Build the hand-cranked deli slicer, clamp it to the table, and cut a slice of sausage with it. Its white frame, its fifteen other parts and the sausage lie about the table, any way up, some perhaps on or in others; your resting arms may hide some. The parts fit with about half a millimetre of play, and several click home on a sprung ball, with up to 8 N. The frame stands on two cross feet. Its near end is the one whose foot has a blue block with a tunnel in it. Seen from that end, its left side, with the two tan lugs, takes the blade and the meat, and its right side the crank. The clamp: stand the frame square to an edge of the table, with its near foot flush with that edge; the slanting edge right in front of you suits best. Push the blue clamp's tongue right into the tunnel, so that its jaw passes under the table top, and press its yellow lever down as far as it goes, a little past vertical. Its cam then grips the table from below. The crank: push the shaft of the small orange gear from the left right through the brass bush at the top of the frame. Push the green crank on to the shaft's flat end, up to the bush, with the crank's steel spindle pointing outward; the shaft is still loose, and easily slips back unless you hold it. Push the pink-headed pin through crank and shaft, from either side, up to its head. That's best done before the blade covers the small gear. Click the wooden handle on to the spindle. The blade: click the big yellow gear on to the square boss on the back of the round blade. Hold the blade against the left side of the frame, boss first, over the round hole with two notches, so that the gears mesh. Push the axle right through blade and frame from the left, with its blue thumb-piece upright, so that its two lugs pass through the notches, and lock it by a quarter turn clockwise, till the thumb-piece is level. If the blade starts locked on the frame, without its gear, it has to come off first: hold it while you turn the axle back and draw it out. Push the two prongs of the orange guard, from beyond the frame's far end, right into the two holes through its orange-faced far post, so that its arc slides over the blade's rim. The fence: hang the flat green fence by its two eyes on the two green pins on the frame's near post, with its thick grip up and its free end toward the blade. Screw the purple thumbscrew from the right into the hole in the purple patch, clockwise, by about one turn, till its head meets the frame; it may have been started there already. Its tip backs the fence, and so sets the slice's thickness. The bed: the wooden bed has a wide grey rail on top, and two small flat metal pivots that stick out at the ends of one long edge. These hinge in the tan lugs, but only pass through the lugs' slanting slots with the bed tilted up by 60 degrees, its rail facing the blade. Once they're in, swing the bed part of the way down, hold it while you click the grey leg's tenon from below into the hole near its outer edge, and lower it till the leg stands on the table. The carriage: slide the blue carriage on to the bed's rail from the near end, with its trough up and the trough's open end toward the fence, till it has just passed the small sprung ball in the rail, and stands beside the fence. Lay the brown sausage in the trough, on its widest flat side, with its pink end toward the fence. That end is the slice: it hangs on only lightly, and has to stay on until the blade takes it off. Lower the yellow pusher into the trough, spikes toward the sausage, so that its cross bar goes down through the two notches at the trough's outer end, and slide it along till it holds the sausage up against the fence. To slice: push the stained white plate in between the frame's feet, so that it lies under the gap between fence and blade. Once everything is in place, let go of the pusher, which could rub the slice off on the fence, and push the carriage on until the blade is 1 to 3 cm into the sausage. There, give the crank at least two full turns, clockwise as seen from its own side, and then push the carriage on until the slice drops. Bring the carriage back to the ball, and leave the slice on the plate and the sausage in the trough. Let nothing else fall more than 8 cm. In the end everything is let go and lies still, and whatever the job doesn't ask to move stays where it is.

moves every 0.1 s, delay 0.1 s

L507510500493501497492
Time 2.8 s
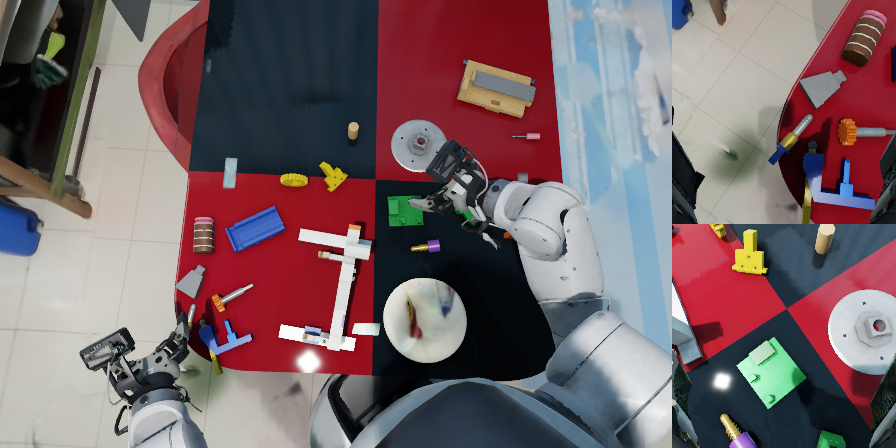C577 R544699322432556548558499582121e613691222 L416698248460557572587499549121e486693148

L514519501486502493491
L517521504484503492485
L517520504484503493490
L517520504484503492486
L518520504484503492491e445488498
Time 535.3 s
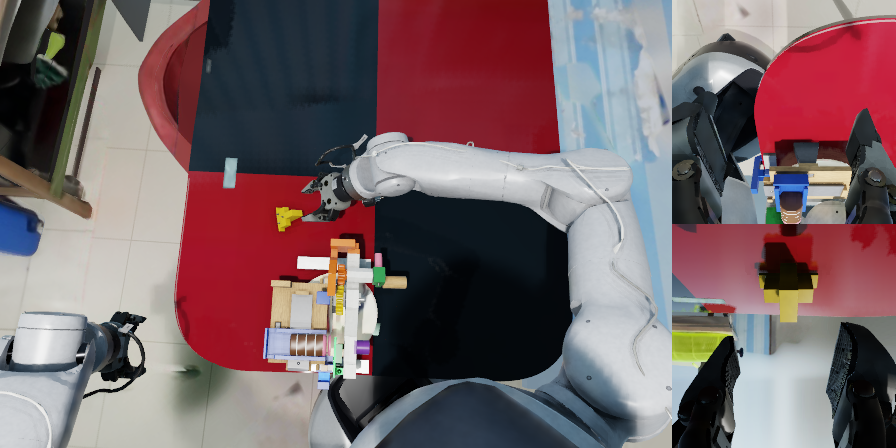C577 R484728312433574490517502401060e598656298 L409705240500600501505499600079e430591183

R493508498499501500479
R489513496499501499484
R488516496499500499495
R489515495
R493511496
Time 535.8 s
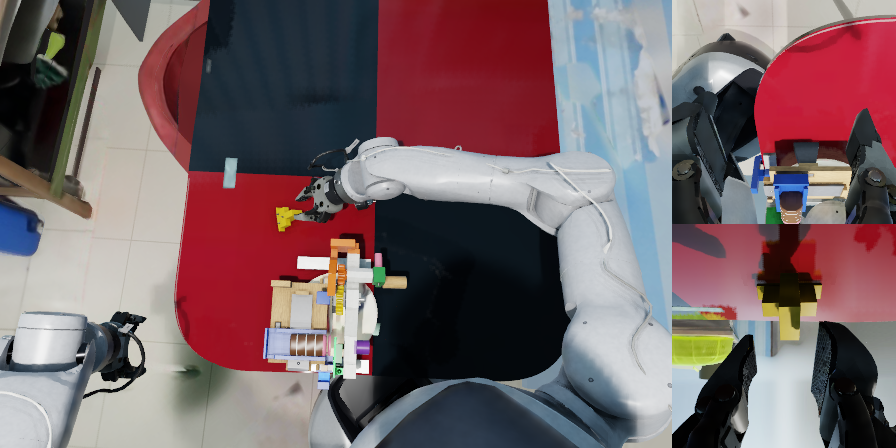C577 R479733311434574490516501401037e593658298 L409705240500600501505499600079e430591183

R494509497
R495508499
R496507498
R496506498
R496506498
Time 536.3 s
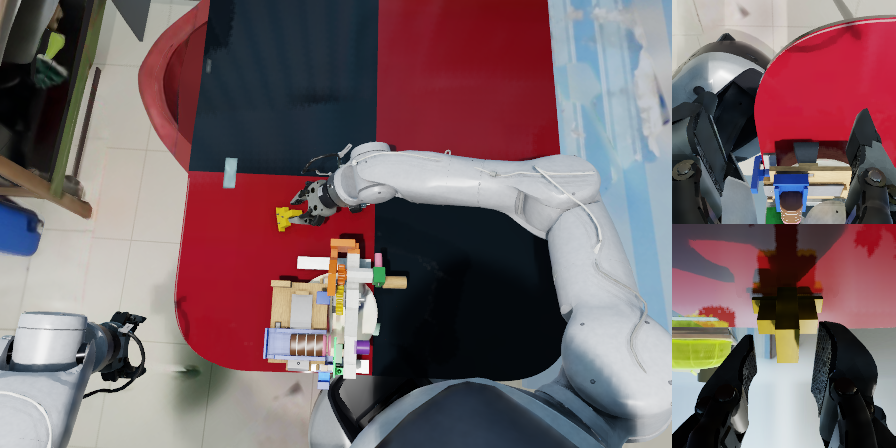C577 R477736310434574490516501401037e590660297 L409705240500600501505499600079e430591183

R497506498
R497506499
R498505499
R499503499
R501502499
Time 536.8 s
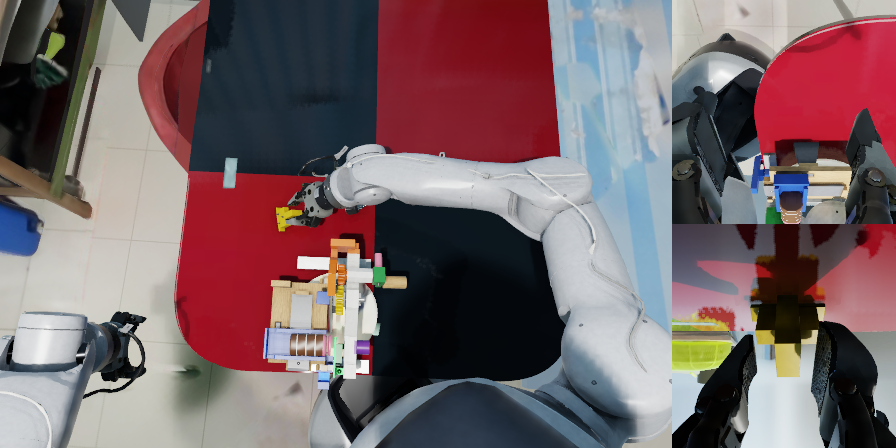C577 R475738310434574490516501401037e588661297 L409705240500600501505499600079e430591183

R501501499
R501501499
R501501499
R501501499
R501501499
hold
R501501500500500500463
R501501500500501500463
R501500500500501500477
R501500500500500500486
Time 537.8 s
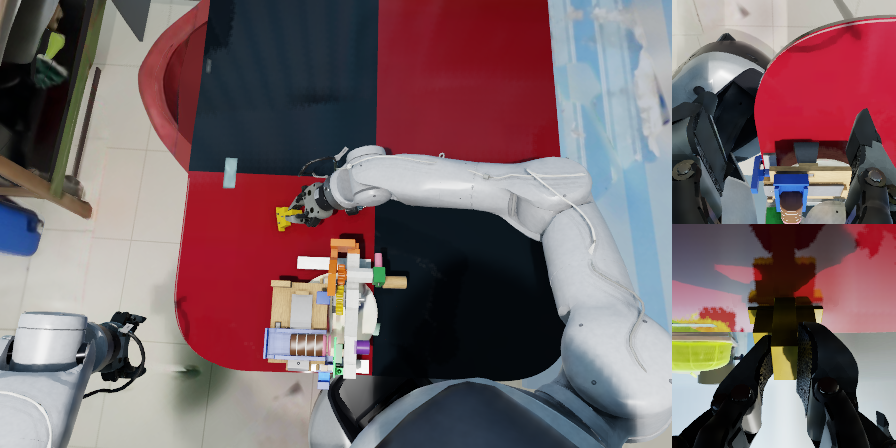C577 R475738310434574490516501401015e588661297 L409705240500600501505499600079e430591183

R500500501500500500486
R500500501500500500486
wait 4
R500478498501497500490
R499457496503494500490
R495455492505488502490
R495468487507484502490
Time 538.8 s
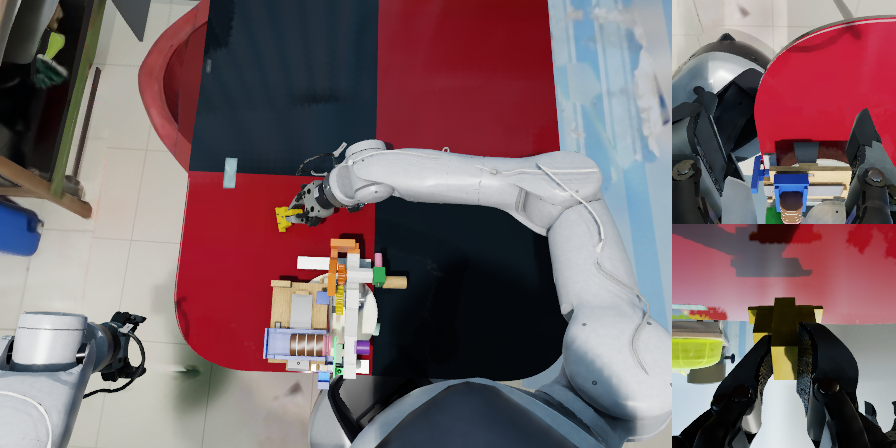C577 R476730308435575487523503403015e589658299 L409705240500600501505499600079e430591183

R497480484508482501490
R497483483507482501490
R495484483507482501490
R495484482507482501490
R495484481507482501490
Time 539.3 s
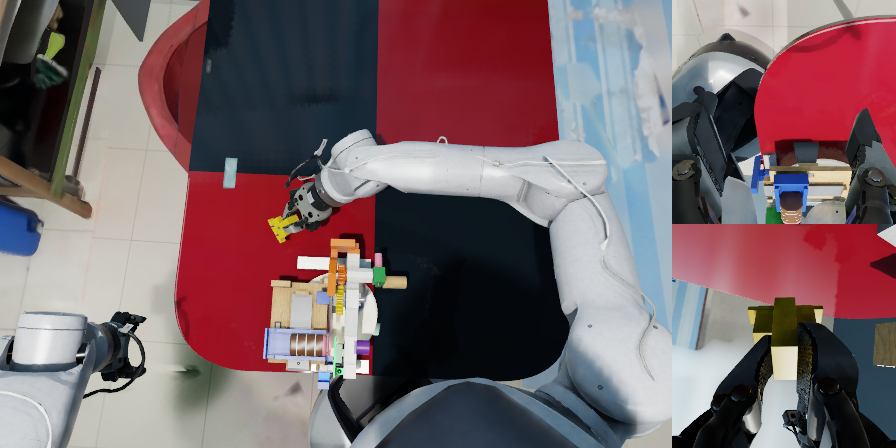C577 R475720299441577476555516418015e587653301 L409705240500600501505499600079e430591183

R495484482507482501490
R495484481507481502490
R495484482507481502490
R496485481507482501490e485480506
R495484481507482501490e484476507
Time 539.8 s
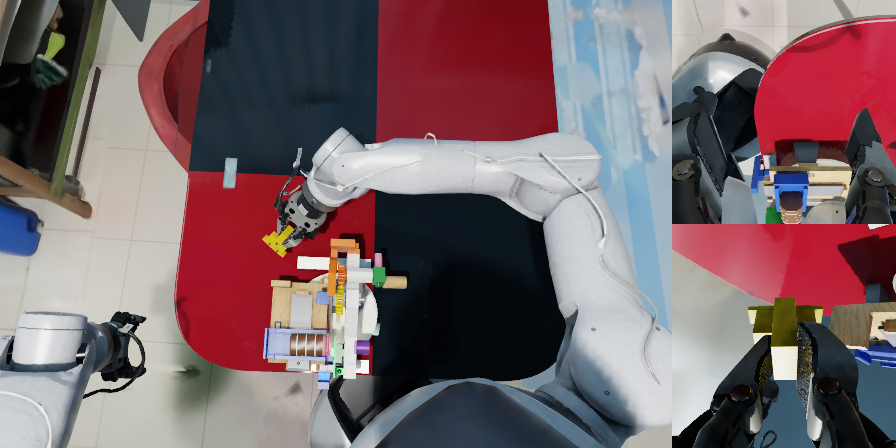C577 R473714290449580467577525442015e582648302 L409705240500600501505499600079e430591183

R497485483508481500490
R495486483507481501490
R495487482507482501490
R496488482507482501490e481474503
R496488481507481501490e479467503
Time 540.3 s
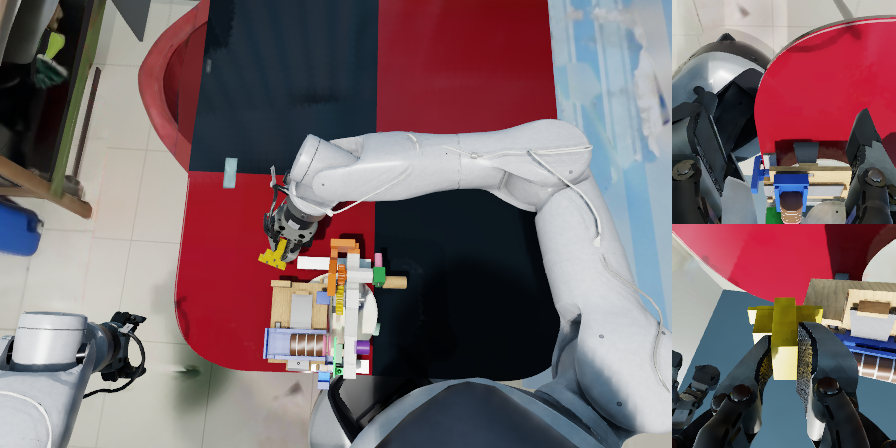C577 R473708283459584463591531471015e575641304 L409705240500600501505499600079e430591183

R497490484508481500490
R497491484508482500490
R497492483508482501490
R497493482507481501490
R498494481507481500490e476470493
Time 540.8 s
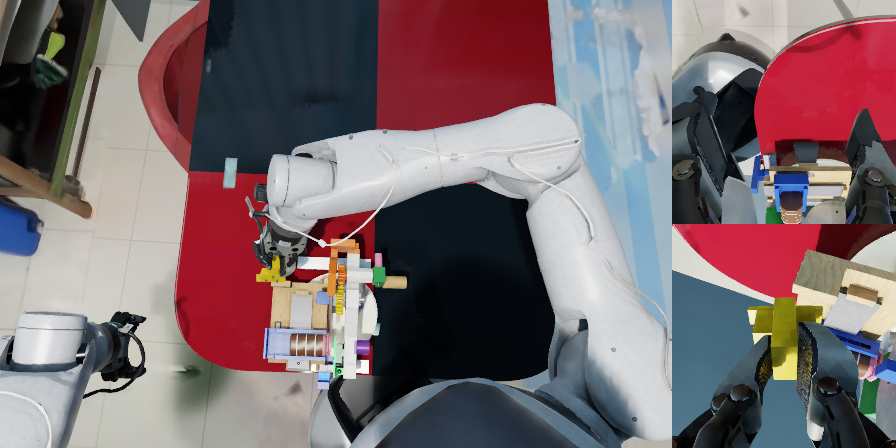C577 R472704274472588462594534510015e564628303 L409705240500600501505499600079e430591183

R497495482507482500490e474466491
R498495485509481500490
R497496484508481500490
R497496483507482501490
R497497483508482501490e476471483
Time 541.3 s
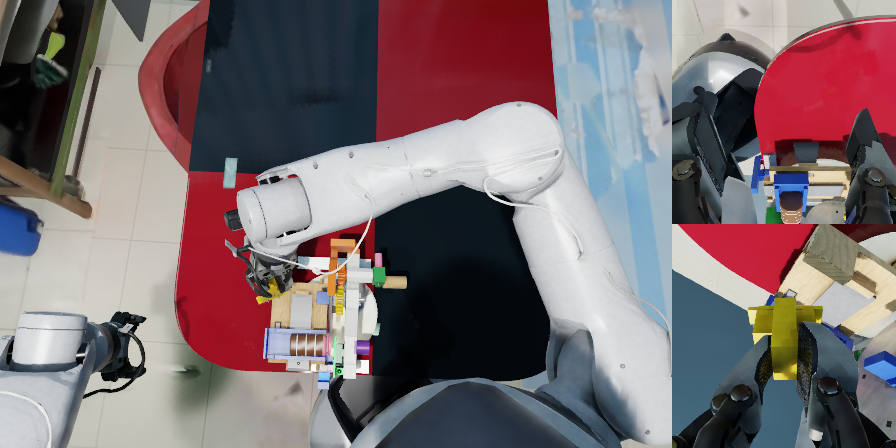C577 R470703265483593467585531543015e553616298 L409705240500600501505499600079e430591183

R498498482508481500490e474469479
R499499483509481499490
R498500484508482500490
R498500483507481501490
R498501483507481500490e480483479
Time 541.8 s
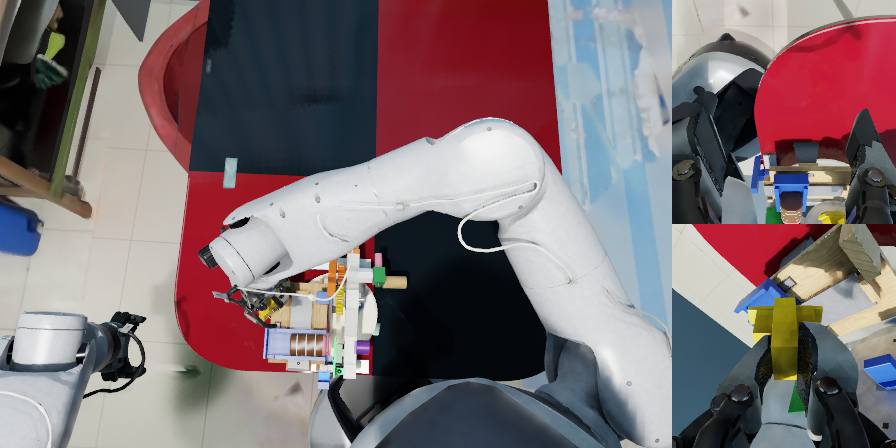C577 R469702257492597475565524572015e542606289 L409705240500600501505499600079e430591183

R499501482507481500490e480484477
R498501484508481500490
R499501483508482500490
R498501482508482500490
R499501482507481500490
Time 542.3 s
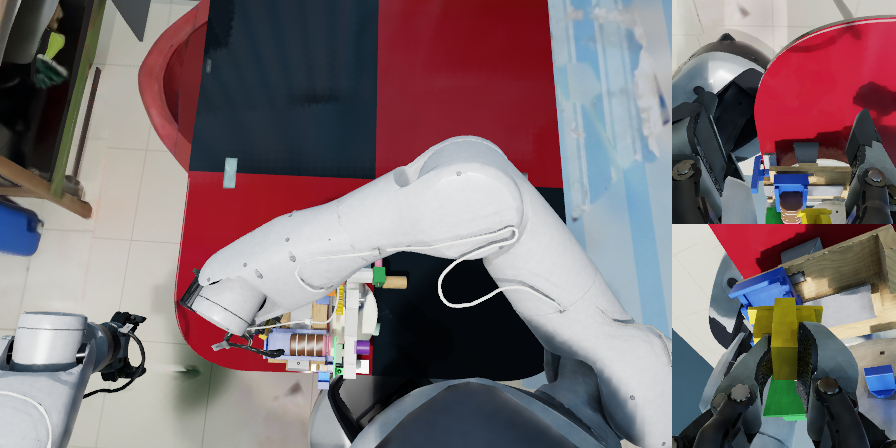C577 R468703249498599486538513592015e533601279 L409705240500600501505499600079e430591183

R499501482507481500490
R498502483508482500490
R498502484507483500490e489501486
R500501489504489500490e494505495
R500505491501495500490
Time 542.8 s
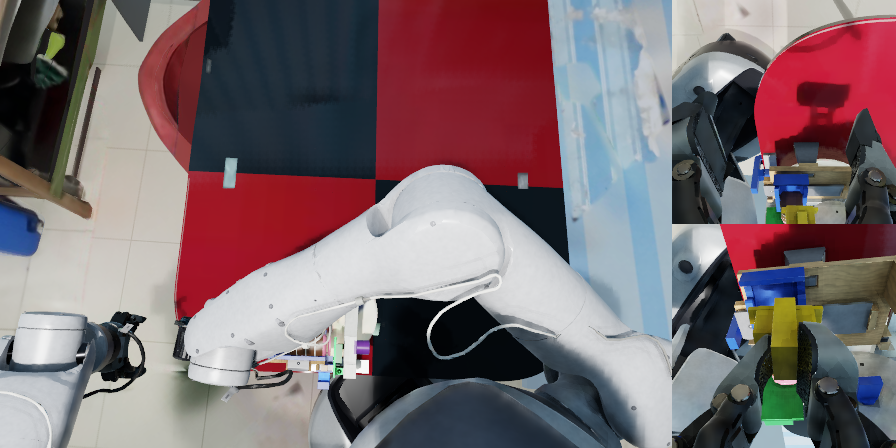C577 R467704243500600498511502599015e528599271 L409705240500600501505499600079e430591183

R501509495501497500490
R501509495500497500490
R502508497500497499490
R501507498e498512505
R501507498501498500490e499513506
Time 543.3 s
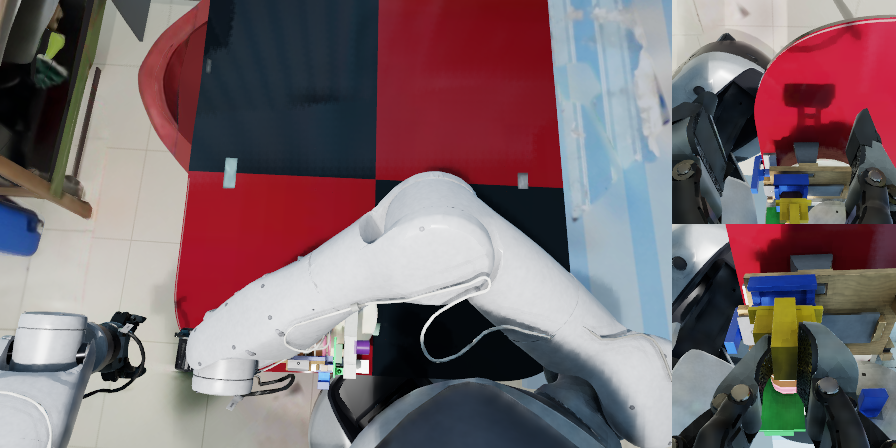C577 R467707241500600500505500600015e526602271 L409705240500600501505499600079e430591183

R501506495
R502505495500498500490
R501503497
R502502497e499505502
R502502499
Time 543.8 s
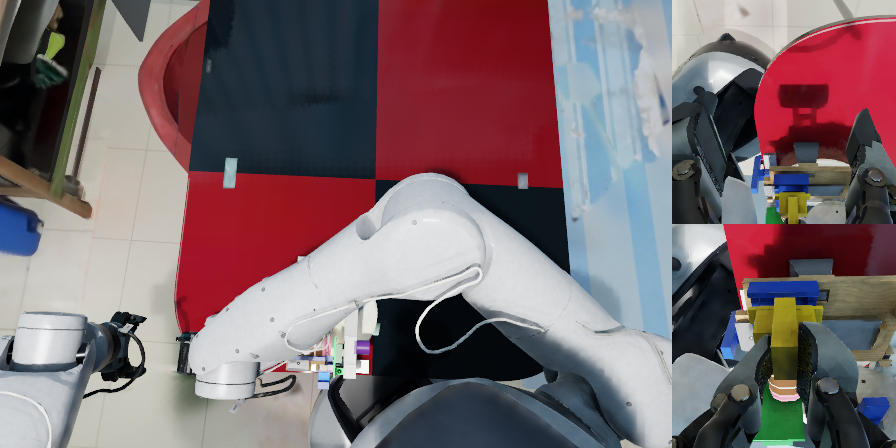C577 R466709240499600501503499600015e526605272 L409705240500600501505499600079e430591183

R501501498
R501500498
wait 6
R501503499499500499490
R501505499
R500505500
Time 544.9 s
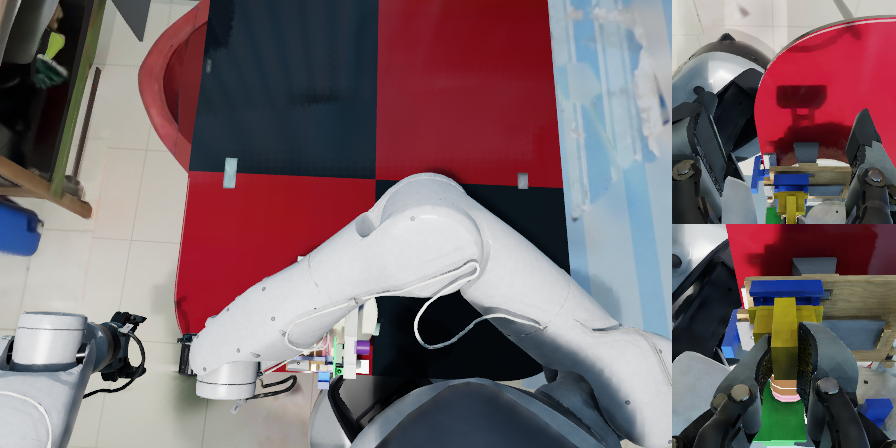C577 R467710239500600499503501600015e526607273 L409705240500600501505499600079e430591183

R500505501
R500505501e500510505
R500505501e500512505
R500505499
R499505500
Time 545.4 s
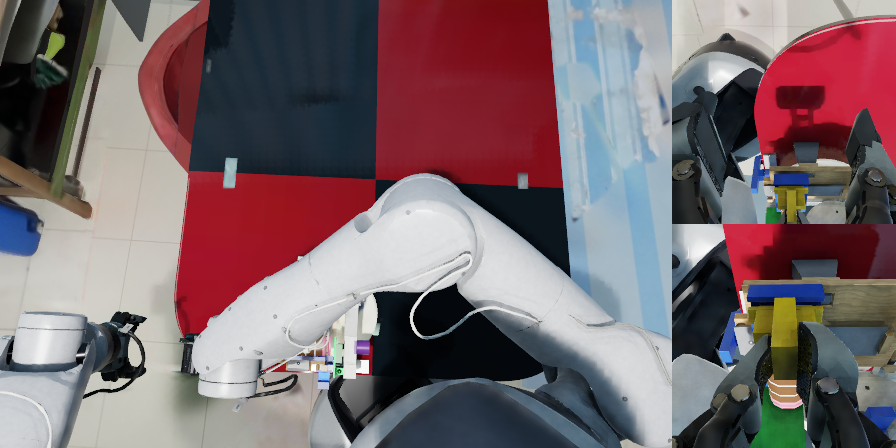C577 R467712239500600499503501600015e526610274 L409705240500600501505499600079e430591183

R499506501
R500505501
R500505500
R500505501e500511504
R500506501e500512505
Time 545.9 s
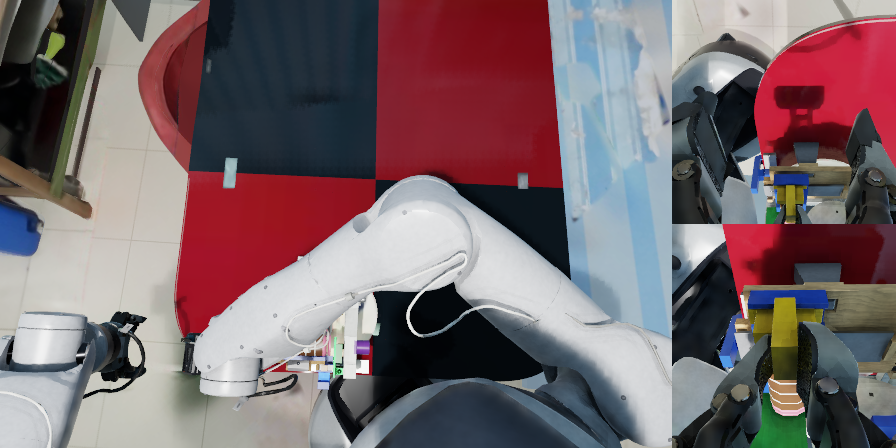C577 R467714240500600500502500600015e525612274 L409705240500600501505499600079e430591183

R500505499
R500503499
R500500500
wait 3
R501500500
R503500500
R505501500
